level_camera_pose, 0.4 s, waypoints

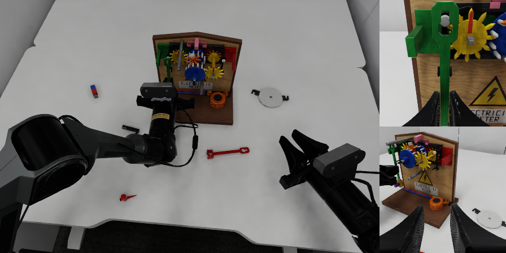R 204 483 249, -42 17 89, 90 1 43, 23. L -56 568 464, 6 14 99, 100 1 -6, 7. Camera 702, 0 87 50, 100 0 0
R551621312458517589590501543023 L486642366506514599600501494007

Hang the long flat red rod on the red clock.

R551621312458517589590501543024 L486641367505514599600500495000
